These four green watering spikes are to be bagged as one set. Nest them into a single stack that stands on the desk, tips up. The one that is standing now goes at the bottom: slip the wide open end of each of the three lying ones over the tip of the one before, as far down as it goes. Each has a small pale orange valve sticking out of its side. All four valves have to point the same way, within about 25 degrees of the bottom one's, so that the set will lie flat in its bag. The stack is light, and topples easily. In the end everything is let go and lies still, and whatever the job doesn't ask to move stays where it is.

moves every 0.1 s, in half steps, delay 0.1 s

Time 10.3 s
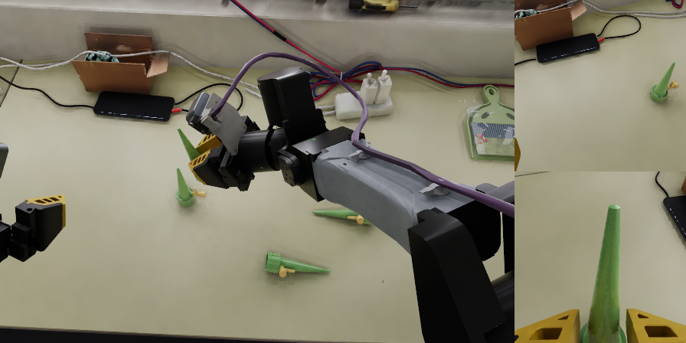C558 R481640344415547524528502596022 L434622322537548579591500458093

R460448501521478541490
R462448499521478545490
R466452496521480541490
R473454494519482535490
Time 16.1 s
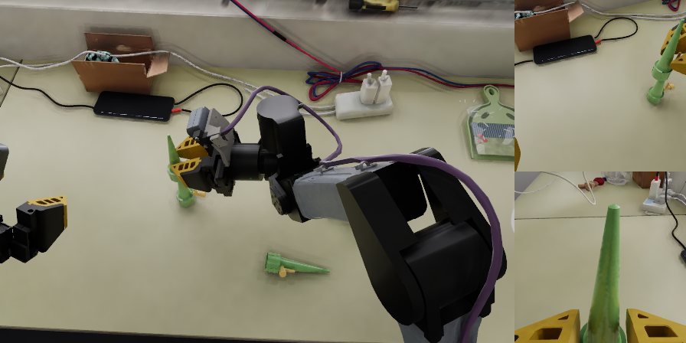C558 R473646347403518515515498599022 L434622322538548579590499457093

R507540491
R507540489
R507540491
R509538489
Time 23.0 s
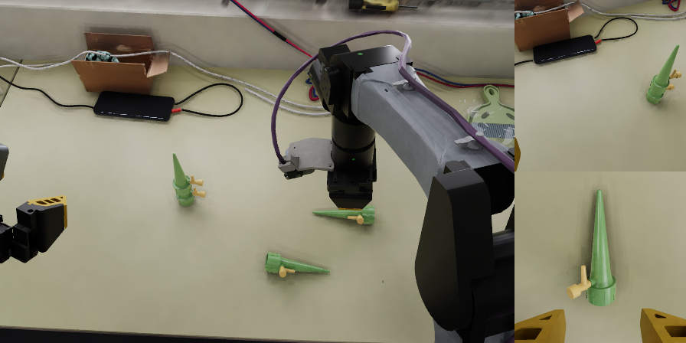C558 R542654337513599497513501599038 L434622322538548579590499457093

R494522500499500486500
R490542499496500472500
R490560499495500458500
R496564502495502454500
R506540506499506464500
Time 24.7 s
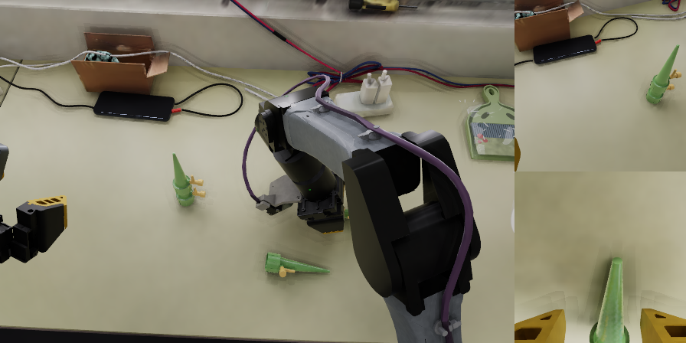C558 R540672335545589491513504599038 L434622322538548579590499457093

R501508510506502498500
R501508508
R501508508
R500508506
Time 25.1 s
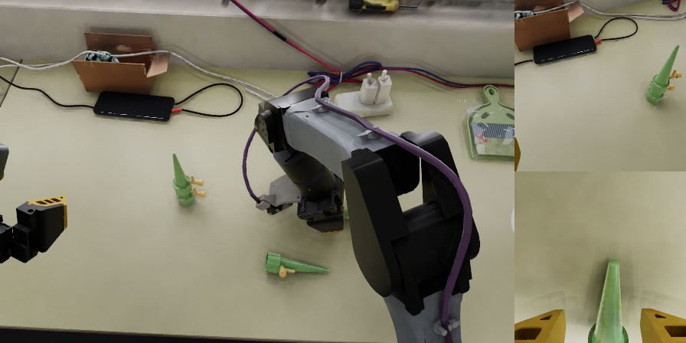C558 R540672335545589491513503599038 L434622322538548579590499457093

R500506504
R500504502
hold
hold
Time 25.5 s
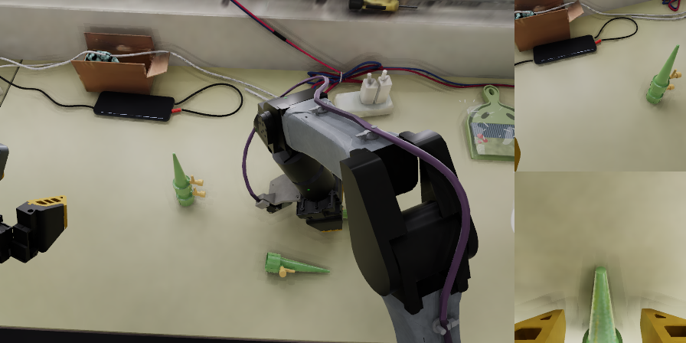C558 R540673337546589493514501599038 L434622322538548579590499457093

hold
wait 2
R502500498498500500468
R502500498498500500468
R502500498498500500485
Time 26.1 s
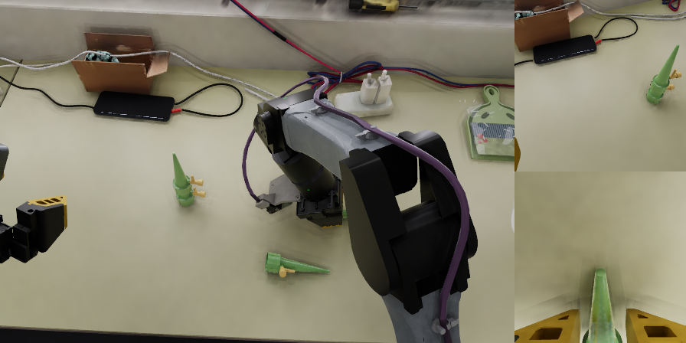C558 R540673337546588493514501599018 L434622322538548579590499457093

R502500498498500500491
R502500498498500500491
R502500498498500500491
R500484498
R498466500
R488442505501502512490
R479422512504506524490
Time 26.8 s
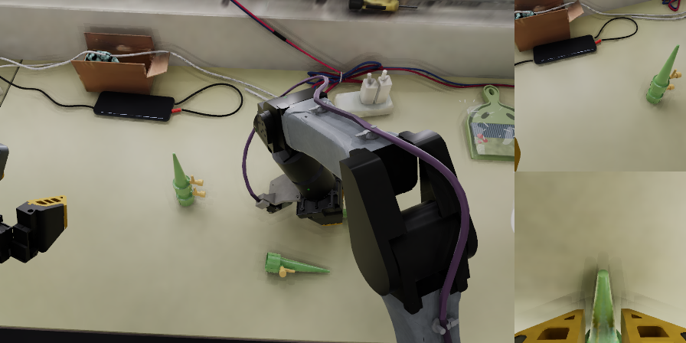C558 R540672337546588493514501599016 L434622322538548579590499457093

R471422510505510540490
R465422509508514552490
R465424509510516559490
R461422515515516563490
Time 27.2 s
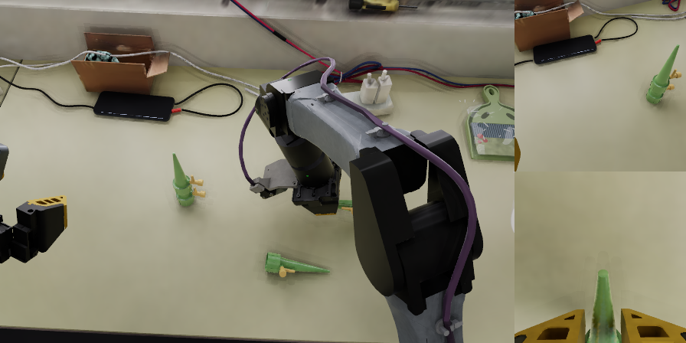C558 R537667338534594492518502598016 L434622322538548579590499457093

R455426521519514567490
R450434526523514567490
R446442530525514568490
R446448528527514568490
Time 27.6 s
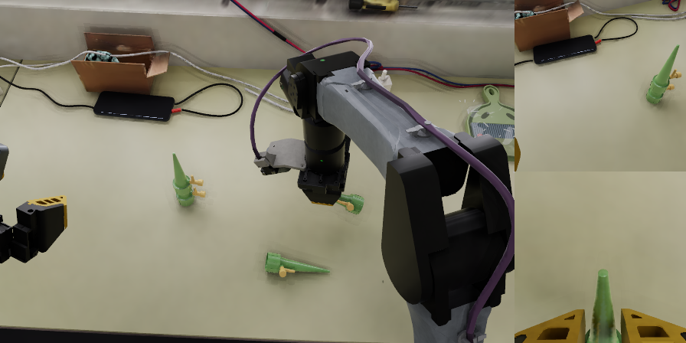C558 R533661340510599493527504596016 L434622322538548579590499457093

R444450532529514568490
R444448536531514570490
R441444542535516570490
R441440544537518570490
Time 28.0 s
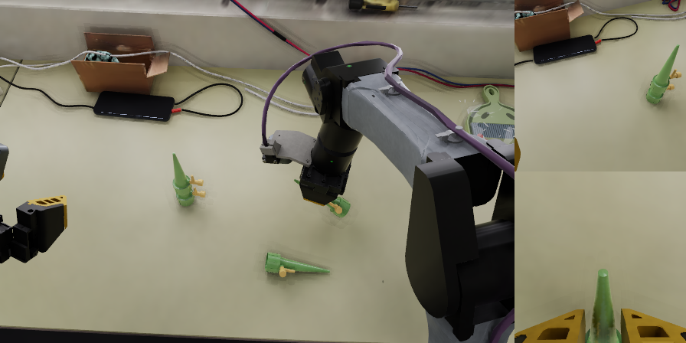C558 R529661341485599499533506594016 L434622322538548579590499457093

R441438548541518569490
R442436552543518569490
R442434556545516569490
R442432558547516571490
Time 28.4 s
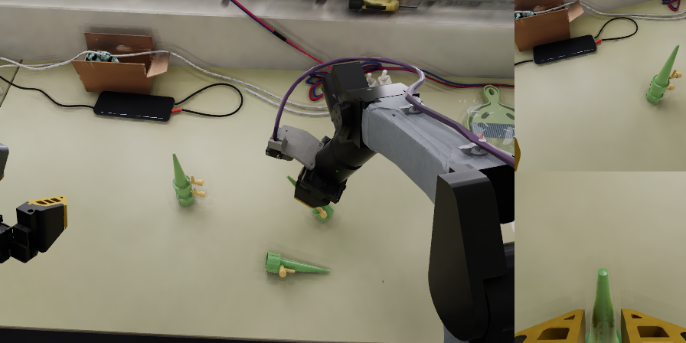C558 R524662342462592510541507591016 L434622322538548579590499457093

R442436558549514569490
R444440556549514569490
R444444554549512565490
R448448552547510563490
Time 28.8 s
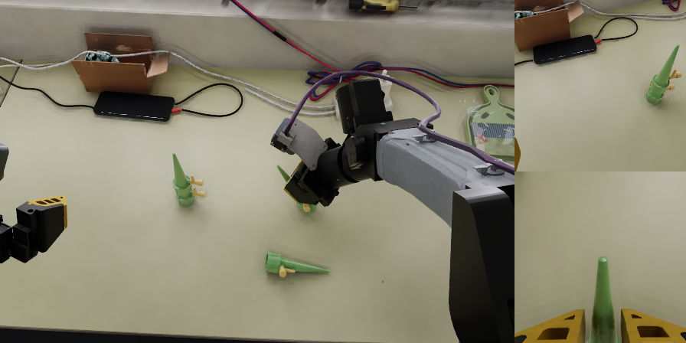C558 R519660345443577528549505587016 L434622322538548579590499457093

R461448541538506547490
R467452537535504542490
R470456530533504538490
R470460528533504538490
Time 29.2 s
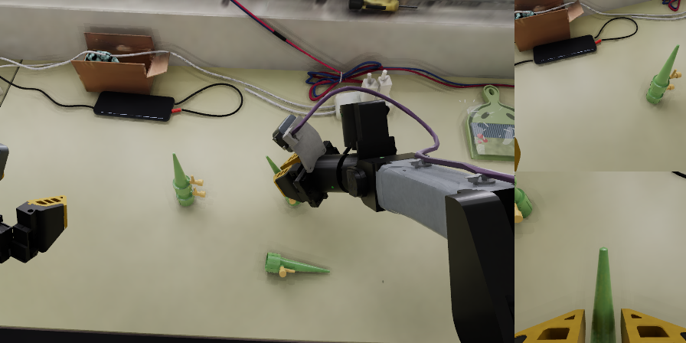C558 R515660349433563540554505584016 L434622322538548579590499457093

R472464526531502536490
R474470524531502534490
R477472518526500528490
R479476512522498522490
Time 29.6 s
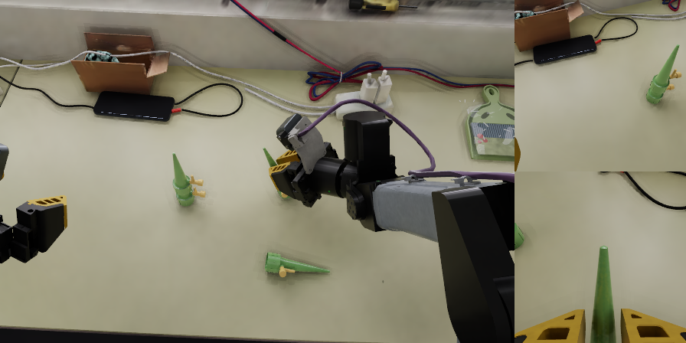C558 R513659353428548550559503581015 L434622322538548579590499457093

R480478507517496519490
R482480503515496515490
R484480497511494511490
R486482495509494507490
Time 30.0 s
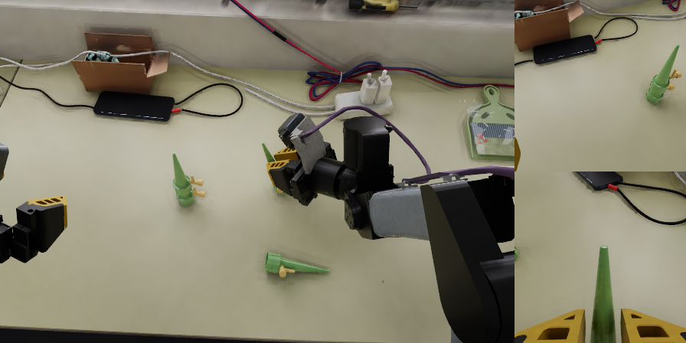C558 R512659355426541554560503580015 L434622322538548579590499457093

R488482495509492507490
R488482495509492507490
R488482495509492507490
R490482497508494505490
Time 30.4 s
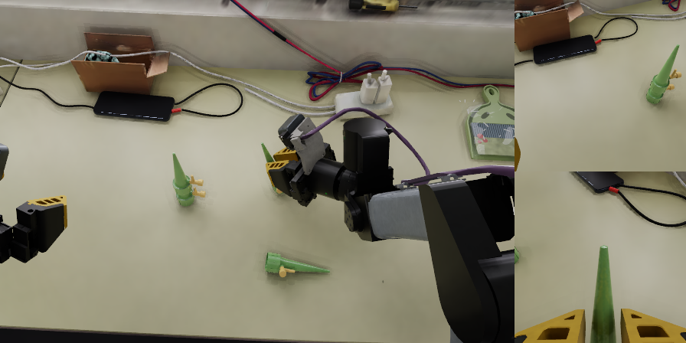C558 R511658354425539554560503580015 L434622322538548579590499457093

R492482499506496504490
R496484502506498502490
R498486506506500502490
R500488506
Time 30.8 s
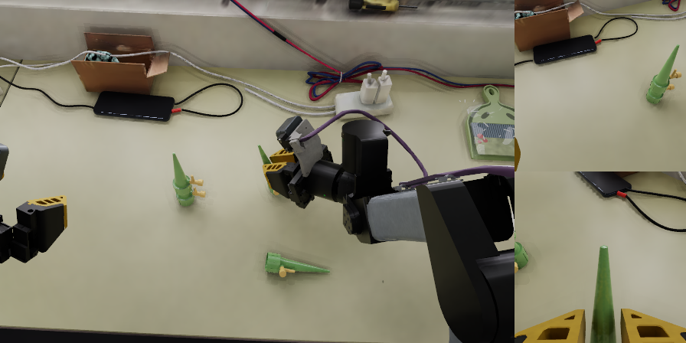C558 R510658353424537553558503582015 L434622322538548579590499457093

R500490504
R502494504
R502496502
R502496502
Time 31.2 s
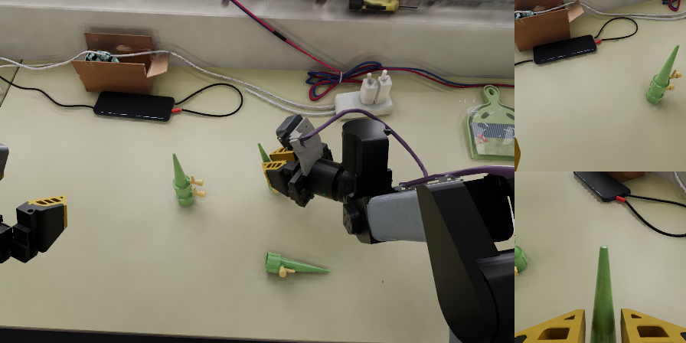C558 R510657354423536553558502582015 L434622322538548579590499457093

R502496502
R502496502
R502496502
R502496502
R500496502
R502496502
R502496502
hold
R500496502
hold
R502498502
R500502502
R500506502
R500512502
R500514502
R500518500
R502518500
R502520498
R502522498496500498528
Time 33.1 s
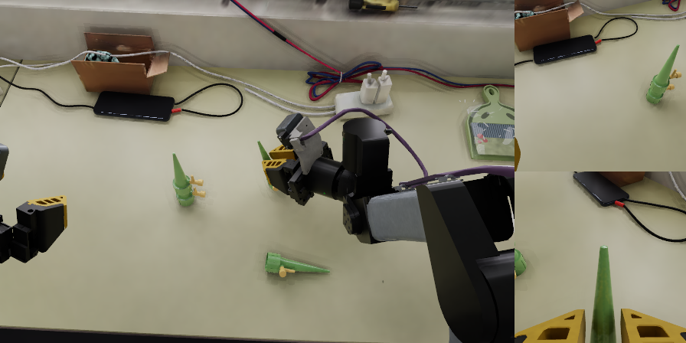C558 R510656354423535554558501582015 L434622322538548579590499457093

R502524498496500498528
R502524498496500498520
R502524498
R502520498
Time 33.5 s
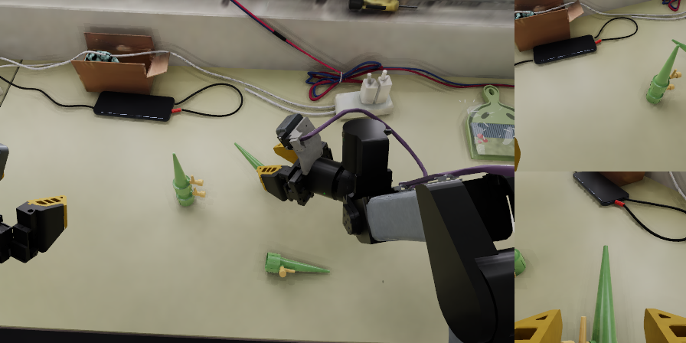C558 R510657354423535554558501582042 L434622322538548579590499457093

R502512498
R500504498
hold
hold
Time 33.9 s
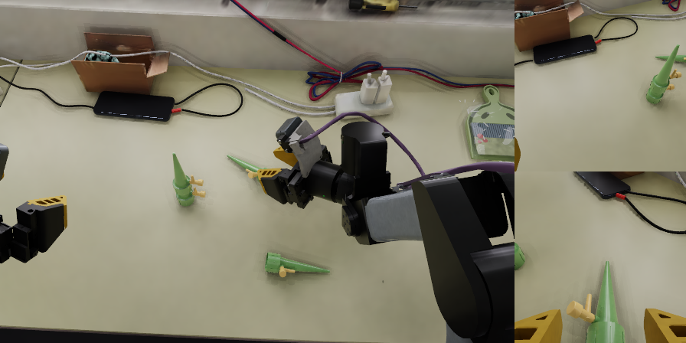C558 R510659354423536553558502582042 L434622322538548579590499457093

hold
R498500496503498484500
R497500490506498470500
R493502488509496455500
R491490489514496447500
R492476497522494444500
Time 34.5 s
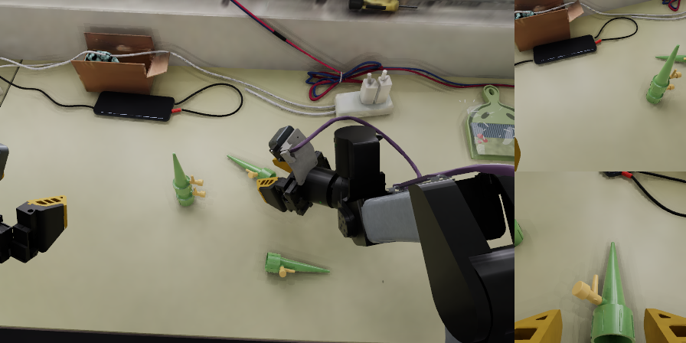C558 R510663352426544552556497582042 L434622322538548579590499457093

R494472504526492444500
R497474508528492444494
R496478506528490446494
R497478508530490446493
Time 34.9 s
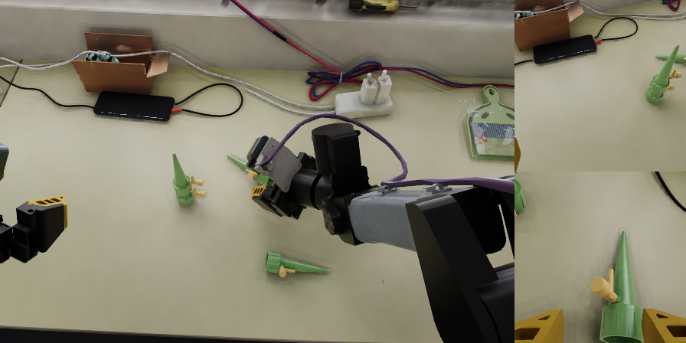C558 R507665350438558552547475584038 L434622322538548579590499457093

R495474512532488448500
R493470517534486449495
R493468519537486451500
R492470523533488460500
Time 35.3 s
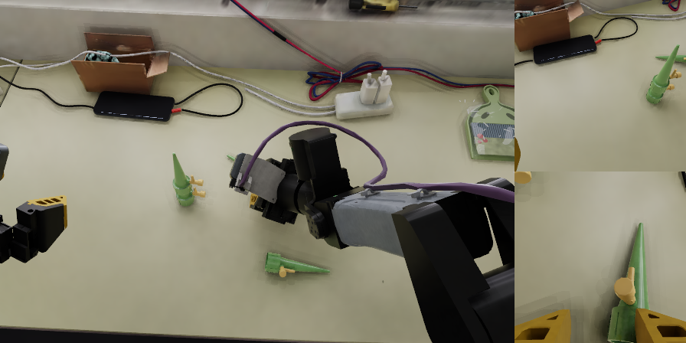C558 R506668349448566555532455584031 L434622322538548579590499457093

R494472525528492470500
R492472529522494478500
R490476529521496482500
R486480529519496485500
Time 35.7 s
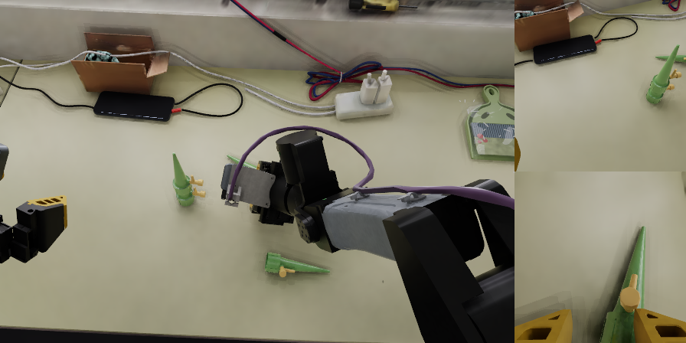C558 R505668349455567558520444580031 L434622322538548579590499457093

R486488527517496487500
R488486525513498489500
R490478525512498493500
R490472525512500497500
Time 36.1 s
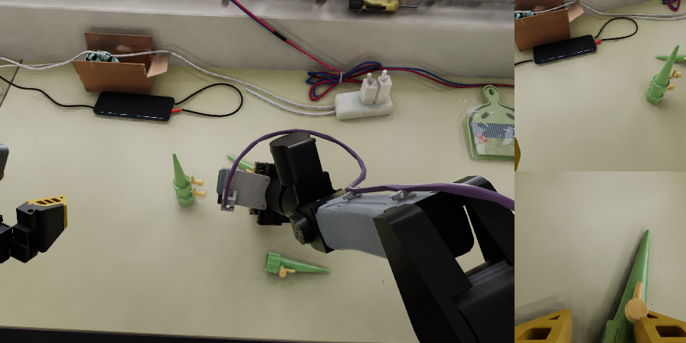C558 R504670350457568559514440579031 L434622322538548579590499457093

R489472521510500497500
R491476519508500499500
R491476519508500499500
R491480515506500500500
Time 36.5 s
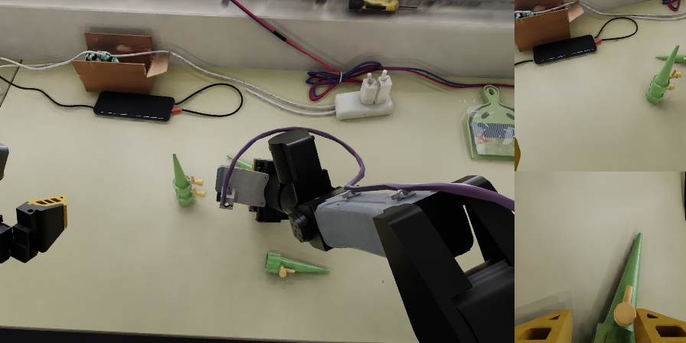C558 R504668352457567561513438577031 L434622322538548579590499457093

R495488508
R498496502
hold
hold
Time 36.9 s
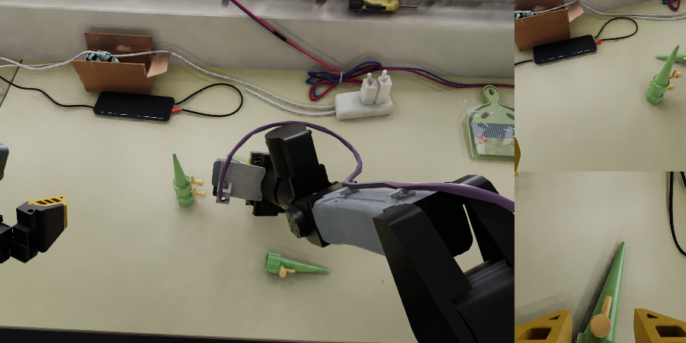C558 R503666353457565562513436576031 L434622322538548579590499457093

hold
R502502498498500500476
R502502498500500500476
R502502498500500500489
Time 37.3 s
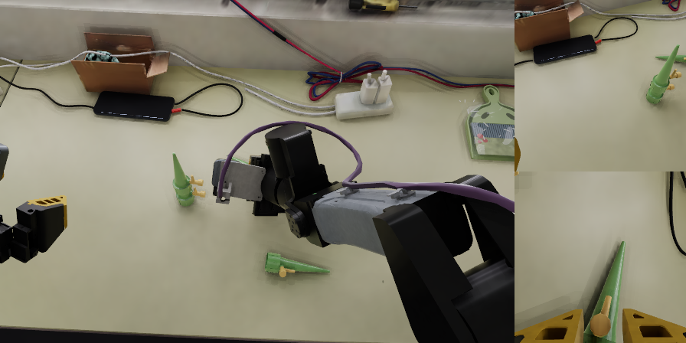C558 R503666353457565563513436576011 L434622322538548579590499457093

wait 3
R504484498
R506468496
R521440486488504507500
R539408479479508514500
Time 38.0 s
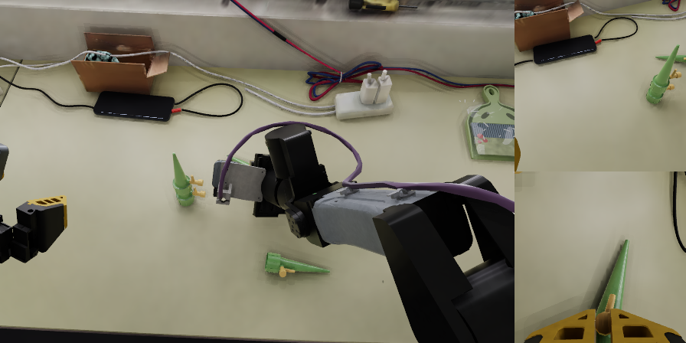C558 R503667352457567561513437577004 L434622322538548579590499457093

R550396472472510524500
R560406466464512533500
R562446447453510538500
R557476434445508540500
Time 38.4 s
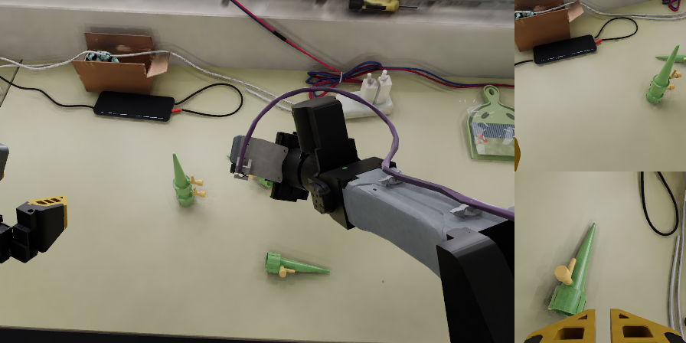C558 R512653351456569558522446581004 L434622322538548579590499457093

R553486430445506544500
R549482432447506546500
R549482432451504550500
R547486432454504551500
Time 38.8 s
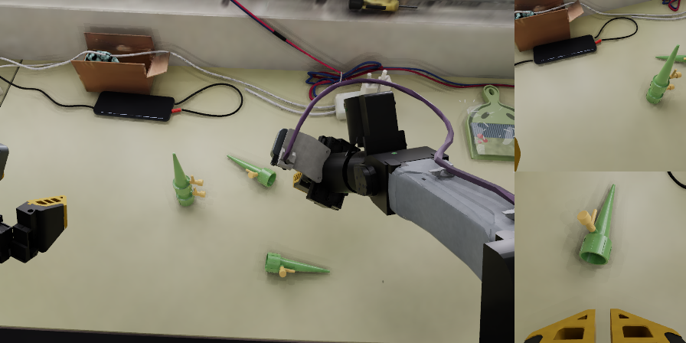C558 R523655345449574544535471589004 L434622322538548579590499457093

R539496435459502549500
R528504440465500543500
R516512443469496538500
R506526445476494530500
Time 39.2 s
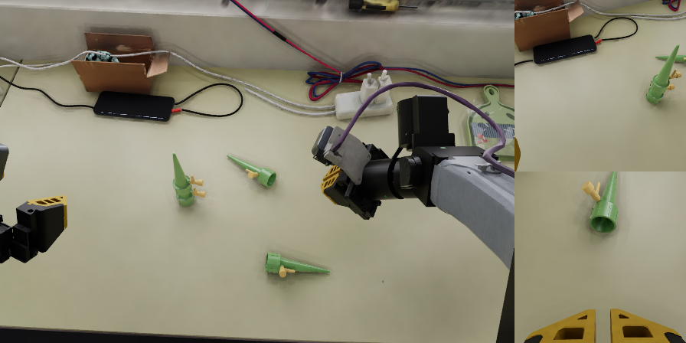C558 R533654340438570536543492590004 L434622322538548579590499457093

R500536450479492522500
R497538454483494517500
R495532462485494515500
R498528466489496515500
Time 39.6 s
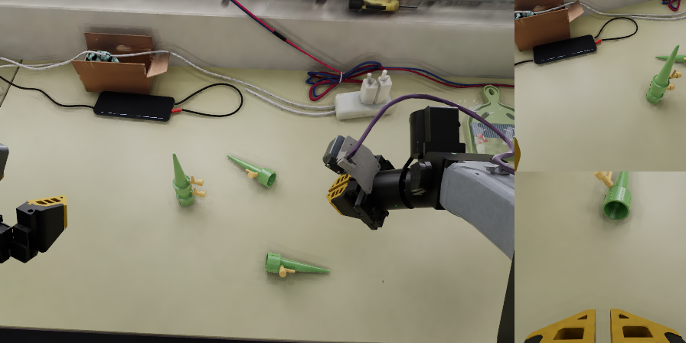C558 R535658337434568532543499590004 L434622322538548579590499457093

R498522472491496513500
R496522474491496513500
R494522478493496513500
R494522478493498513500
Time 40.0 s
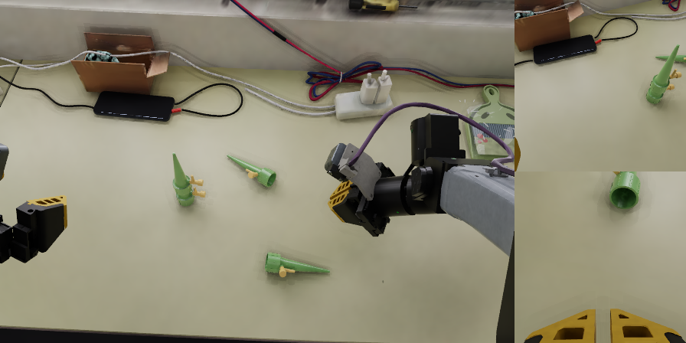C558 R535660335434569530542501591004 L434622322538548579590499457093

R494516478495498512500
R495510480495498512500
R495506482495498512500
R495506482493498513500
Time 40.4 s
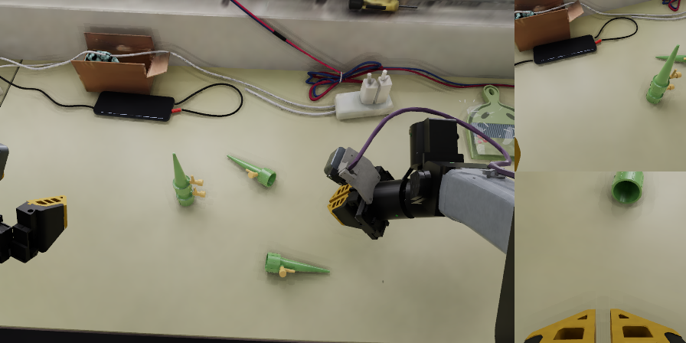C558 R535662335434568530542501591004 L434622322538548579590499457093

R495506480493498513500
R495506482493498511500
R493504486494498506500
R495502492
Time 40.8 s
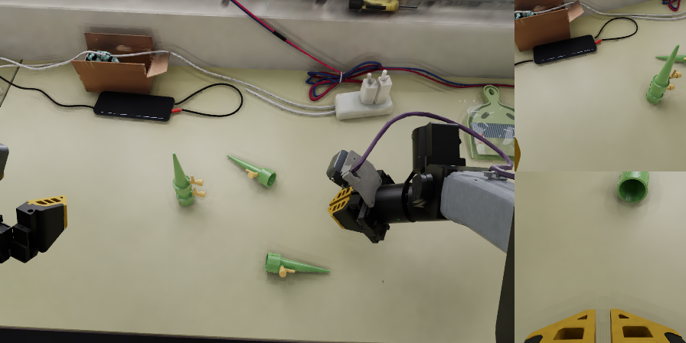C558 R535663334431567529542504591004 L434622322538548579590499457093

R498502494
R500502494
R500502496
R500502496
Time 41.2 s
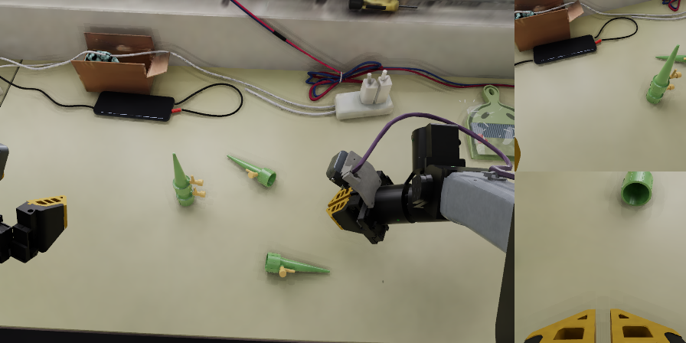C558 R535663333430565528541505591004 L434622322538548579590499457093

R500502496
hold
R481492513497506492509
R460480531495514486509
R445480548492522478522
R441476566496526472517
R448480588500532470526
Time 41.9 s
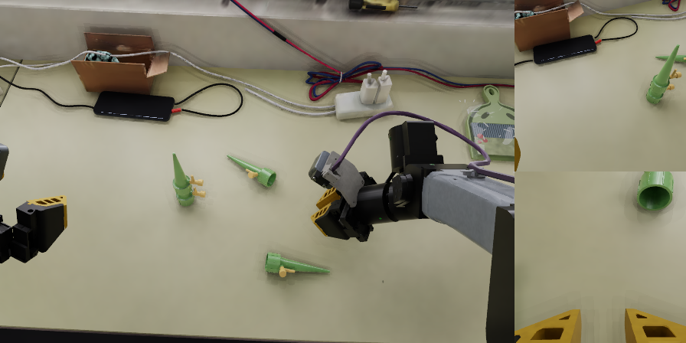C558 R528663333433571524543509590024 L434622322538548579590499457093

R453492596500538470517
R456512589498538472513
R462518581500534476500
R469512576505530480500
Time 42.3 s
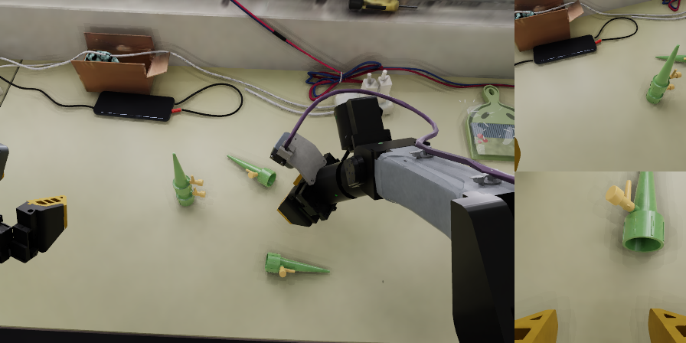C558 R518665341445580525552509585048 L434622322538548579590499457093

R485496567511524485500
R487492563513518489500
R486492559516514493500
R482494557516510495500
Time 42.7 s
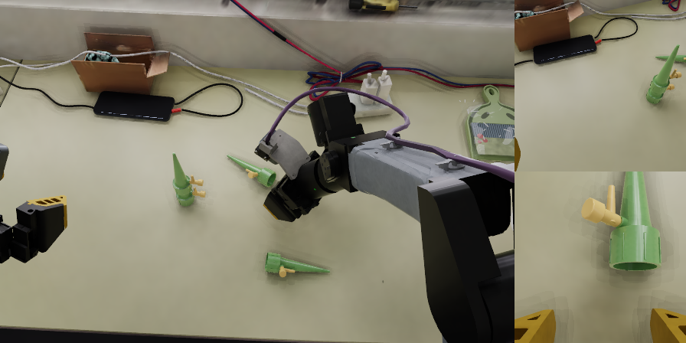C558 R515669345452584526558508581050 L434622322538548579590499457093

R480494554516508497500
R480490554518508497500
R480486556520508497500
R480484556520508497500
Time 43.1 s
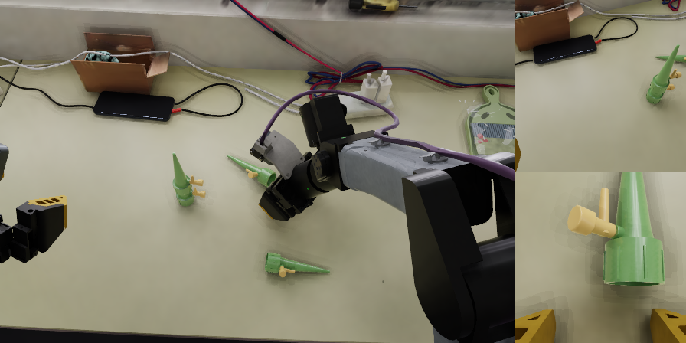C558 R513672346453585525559509580050 L434622322538548579590499457093

R480486554518508497500
R484488549516508497500
R487488545516508497500
R491488539514508497500
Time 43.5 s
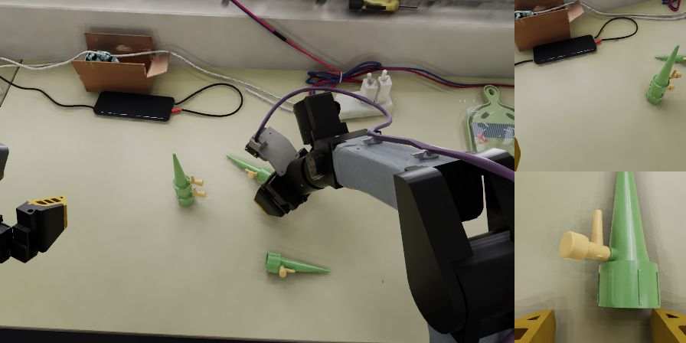C558 R511673349453584527559507580050 L434622322538548579590499457093

R493488537514506497500
R492488535514506497500
R492488535514506497500
R494488530512506497500
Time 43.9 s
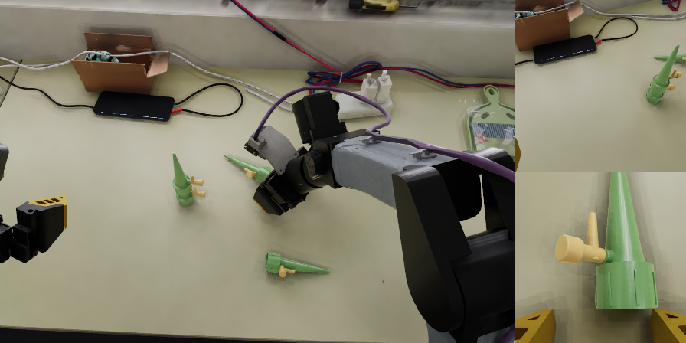C558 R511673350454584529560506580050 L434622322538548579590499457093

R496488524510504497500
R499486518508504499500
R499488512
R498492504
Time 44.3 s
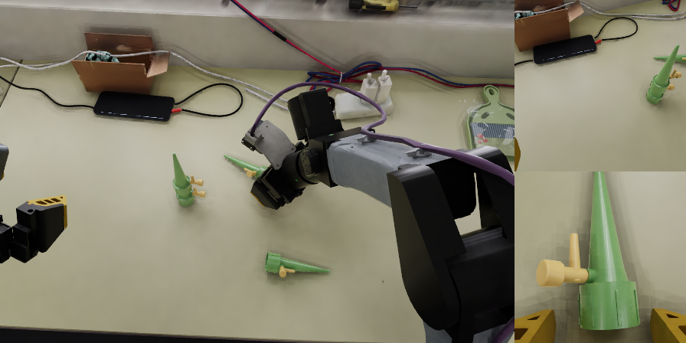C558 R510672353456583533562502579050 L434622322538548579590499457093

R498494500
R498494500
R498496498
R500496498
R500496498
R500496498
R500496498
R500496498
R500496498
R500496498
R500496498
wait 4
R494496500500498500495
R490494505500498500494
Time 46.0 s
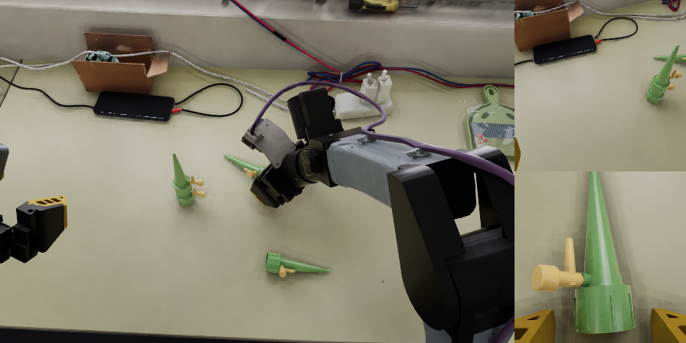C558 R510672354456583534562501578050 L434622322538548579590499457093

R490494505500498500460
R492494505500500500461
R496496504498500500480
R496498502498500500480
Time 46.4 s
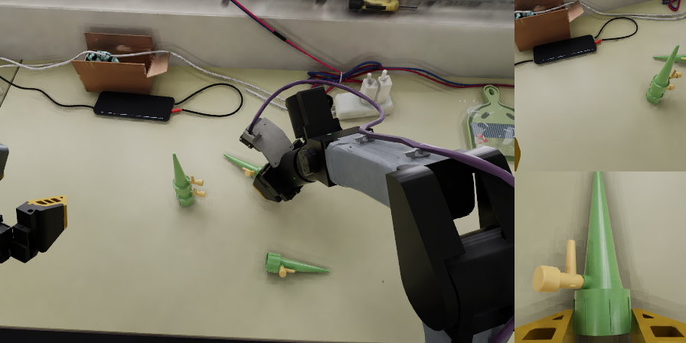C558 R510672354456583534562501579026 L434622322538548579590499457093

R498498504498500500480
R504484498
R513472491
R534462471496498498490
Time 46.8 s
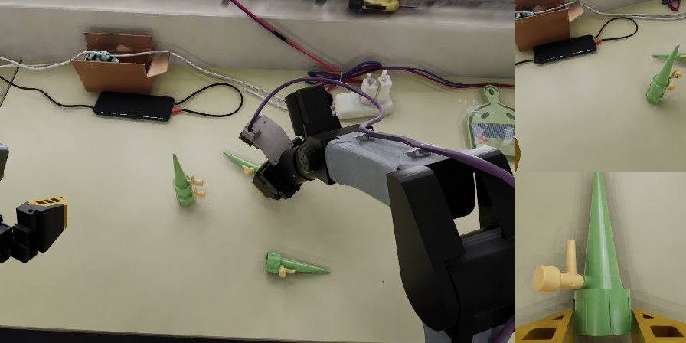C558 R509671355455583534562501579026 L434622322538548579590499457093

R555448460498496500490
R567444449500492500490
R582466436496490500490
R583492426492486499490
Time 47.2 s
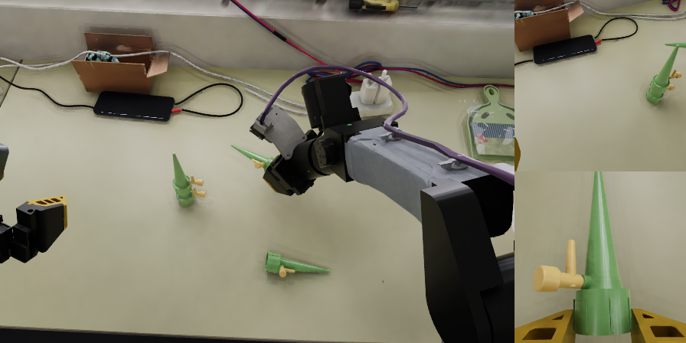C558 R515661352455581537561498579026 L434622322538548579590499457093

R580508420490484499490
R559512432490484499490
R555512434492484501490
R557514432492482503490
